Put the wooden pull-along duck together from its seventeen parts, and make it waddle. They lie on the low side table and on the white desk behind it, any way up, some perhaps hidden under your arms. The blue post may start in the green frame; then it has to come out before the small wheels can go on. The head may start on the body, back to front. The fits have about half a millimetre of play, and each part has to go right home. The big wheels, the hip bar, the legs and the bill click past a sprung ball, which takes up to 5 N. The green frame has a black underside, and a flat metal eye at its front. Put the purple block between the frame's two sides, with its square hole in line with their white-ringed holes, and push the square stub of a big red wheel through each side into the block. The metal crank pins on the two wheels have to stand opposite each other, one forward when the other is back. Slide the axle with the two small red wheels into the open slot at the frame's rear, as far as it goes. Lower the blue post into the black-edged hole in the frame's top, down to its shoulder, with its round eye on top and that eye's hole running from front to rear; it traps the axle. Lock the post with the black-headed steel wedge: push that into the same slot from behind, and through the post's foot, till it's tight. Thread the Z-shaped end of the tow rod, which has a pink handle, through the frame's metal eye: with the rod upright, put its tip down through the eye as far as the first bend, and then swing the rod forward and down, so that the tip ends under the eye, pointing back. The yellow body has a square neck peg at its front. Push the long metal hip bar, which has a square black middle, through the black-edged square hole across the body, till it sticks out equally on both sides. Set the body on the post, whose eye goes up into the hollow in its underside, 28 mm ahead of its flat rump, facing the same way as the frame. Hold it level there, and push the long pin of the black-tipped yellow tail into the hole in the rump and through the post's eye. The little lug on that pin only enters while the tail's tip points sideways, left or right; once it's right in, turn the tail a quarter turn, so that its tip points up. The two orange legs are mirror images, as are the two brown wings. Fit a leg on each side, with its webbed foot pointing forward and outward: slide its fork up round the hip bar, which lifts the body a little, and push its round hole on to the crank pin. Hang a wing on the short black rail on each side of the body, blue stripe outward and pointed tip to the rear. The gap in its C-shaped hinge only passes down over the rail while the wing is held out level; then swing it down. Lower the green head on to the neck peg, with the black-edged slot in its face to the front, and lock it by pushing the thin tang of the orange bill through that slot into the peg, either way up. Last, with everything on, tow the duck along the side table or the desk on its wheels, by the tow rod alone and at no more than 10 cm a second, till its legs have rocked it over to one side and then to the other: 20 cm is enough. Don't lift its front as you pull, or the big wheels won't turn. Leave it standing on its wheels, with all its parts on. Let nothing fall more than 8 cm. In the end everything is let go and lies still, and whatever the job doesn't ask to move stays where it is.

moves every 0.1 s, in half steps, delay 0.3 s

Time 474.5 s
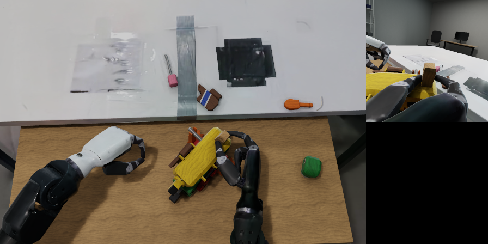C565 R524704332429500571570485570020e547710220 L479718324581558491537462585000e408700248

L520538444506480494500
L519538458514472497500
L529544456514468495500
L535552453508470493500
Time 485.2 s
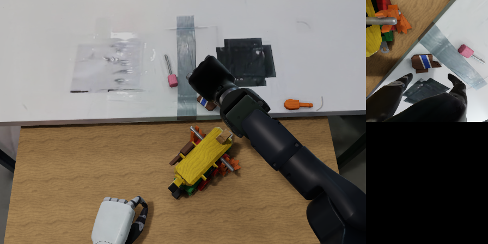C565 R516708365513594531429487569064e569669283 L481727299573551546496436577000e432712198

R494510494499494486500
R496508496501494486500
R498510494501492482500
R497512492498492480500
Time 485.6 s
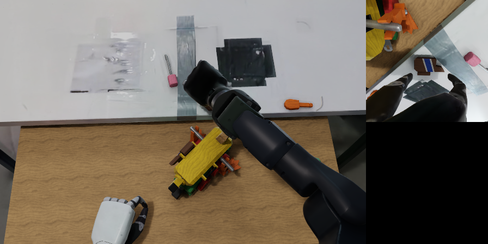C565 R516711363523592532424496565064e567667284 L481727299573551546496436577000e432712198

R497512492500492480500
R496506496501494486500
R494504498500496494500
R494500500
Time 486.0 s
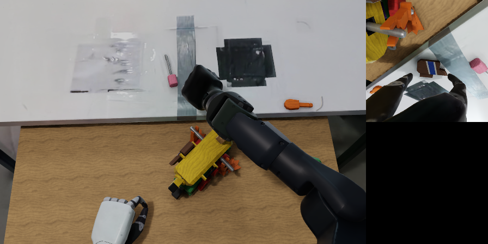C565 R516713362532589532422505563064e566666285 L481727299573551546496436577000e432712198

hold
hold
hold
hold
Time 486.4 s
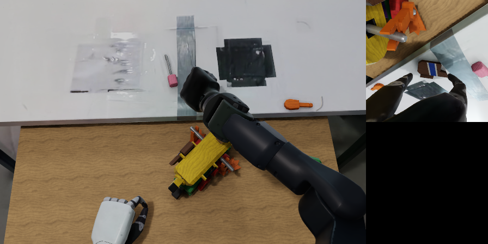C565 R516714362535588533422508562064e565666286 L481727299573551546496436577000e432712198

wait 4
R502512502
R506522504
R506526504
R504518502
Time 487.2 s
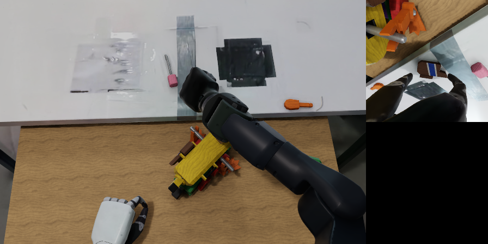C565 R516714362535588533421509561064e565666286 L481727299573551546496436577000e432712198

R502518500
R502516502
R504518502
R504516502
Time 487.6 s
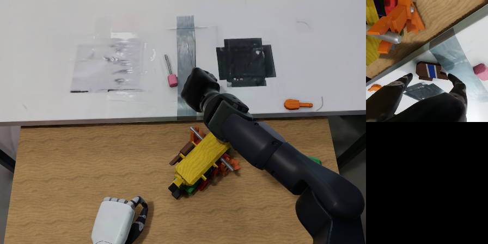C565 R517716363535587534421508561064e564666286 L481727299573551546496436577000e432712198

R504516502e502494504
R504516502e500494504
R506508504
R504500506
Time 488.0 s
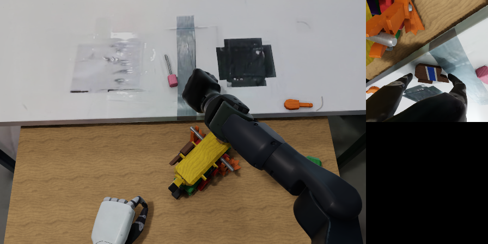C565 R517719364535587533421509561064e563667285 L481727299573551546496436577000e432712198

R502500502500500502460
R502500502500500502460
R502500502500500502460
R502500502500500502460
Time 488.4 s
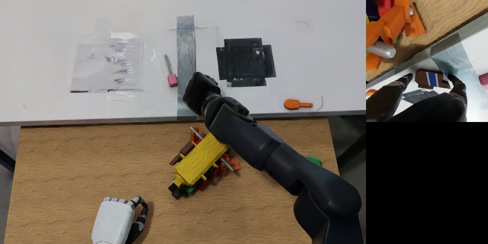C565 R518722364536587533421510560057e563667286 L481727299573551546496436577000e432712198

R500500500500500500460
hold
hold
hold
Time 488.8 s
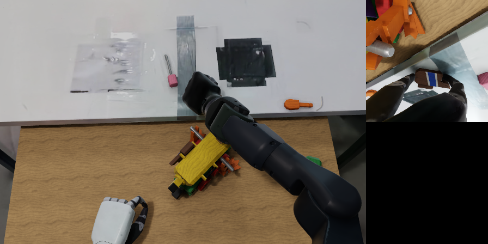C565 R517721364535588533420509560050e563666286 L481727299573551546496436577000e432712198

hold
R502478500
R502456502
R521432514508492497490
R538422523515482493490
R572424521517476489490
R591430513517472485490
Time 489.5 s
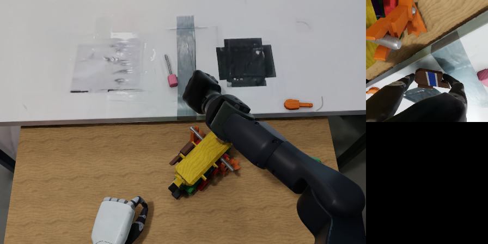C565 R518718363535588533420509559050e566664286 L481727299573551546496436577000e432712198

R596452495513472487490e601436484
R591468479509474489490e596436477
R576480474507480489490
R565488465505478492490
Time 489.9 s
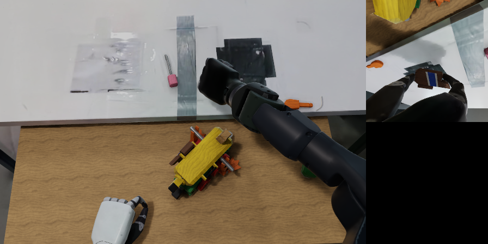C565 R528705365532582548411509545050e579656286 L481727299573551546496436577000e432712198

R556496450503474492490
R548502450500478494490e556454474
R548510444498478494490e552448472
R546508440499474492490
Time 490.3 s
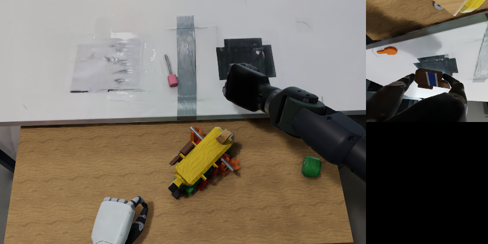C565 R540700360527578557405512530050e593647281 L481727299573551546496436577000e432712198

R536498447502478496490
R534502443498478498490
R527510430496474498490e536458473
R525512434496478496490e528456478
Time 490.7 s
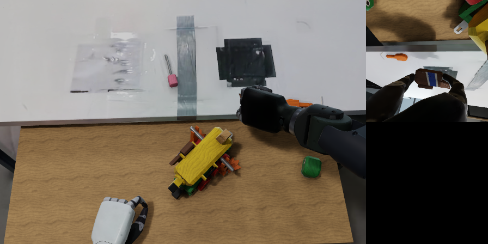C565 R547702349520577560402515513050e603640275 L481727299573551546496436577000e432712198

R523510434496476494490
R513498437498472498490
R511500441496478500490
R511508435494476498490e513468485
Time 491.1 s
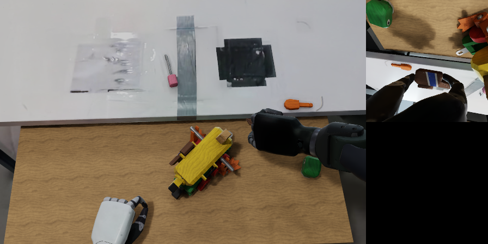C565 R551705336511579560401516496050e609635270 L481727299573551546496436577000e432712198

R505508429492470501490e509466491
R504504446494478498490
R497498456498476500490
R486498447496468502490
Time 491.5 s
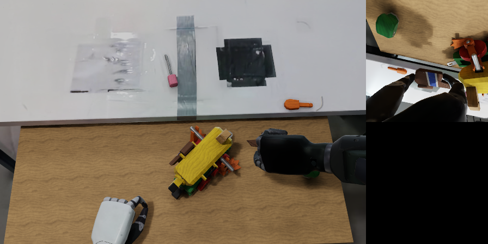C565 R552706323499582558404515478050e613630266 L481727299573551546496436577000e432712198

R474502446492464503490e485480517
R466504454492464501490e474480530
R454500475498462500490
R443498488498460502490
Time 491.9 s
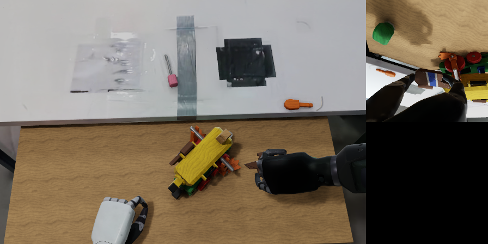C565 R551706313488583554410513459050e613627266 L481727299573551546496436577000e432712198

R436498499498462502490
R436500503498466500490e434490559
R452498506500476500490e444482548
R461496509502480498490
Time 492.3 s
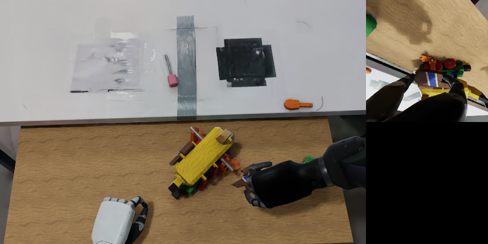C565 R542706307474585546423510437050e607625272 L481727299573551546496436577000e432712198

R465496509502484500490
R467496509502486500490
R474498504500488500490e466490523
R478498504502490500490e465486521
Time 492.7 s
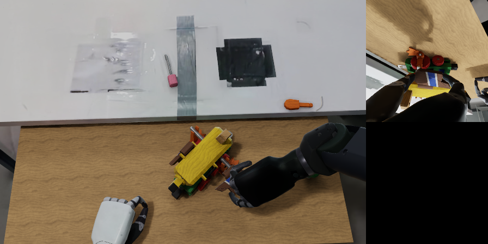C565 R534706308467585540433509426050e598624281 L481727299573551546496436577000e432712198

R482498505502490498490
R482496503502490498490
R480496504502492500490
R482498503500492500490
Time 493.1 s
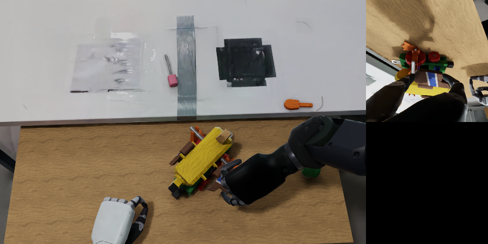C565 R529706308464586538439509422050e593623285 L481727299573551546496436577000e432712198

R486498503500492500490
R492500503e483492509
Re488492507
hold
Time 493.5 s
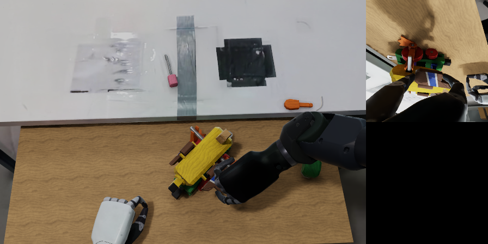C565 R526706309463585536442509419050e589622287 L481727299573551546496436577000e432712198

R496498502
R496498500
hold
hold
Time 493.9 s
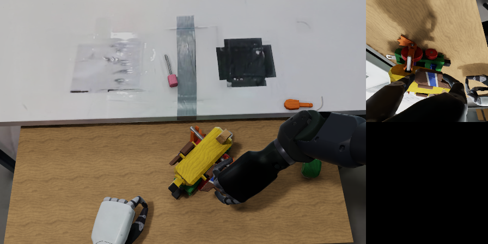C565 R526706309463586536444510418050e587622288 L481727299573551546496436577000e432712198

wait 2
R500504498500502498490
R500510498498504498490
R500512496498504496490
R502514498498504496490
R504510498
R504508498
R504508498
R504506498e494496502
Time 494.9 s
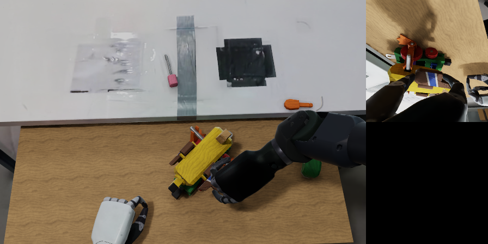C565 R525707309463586537443510419050e587622288 L481727299573551546496436577000e432712198

R504506498e494494502
R504506500
hold
hold
hold
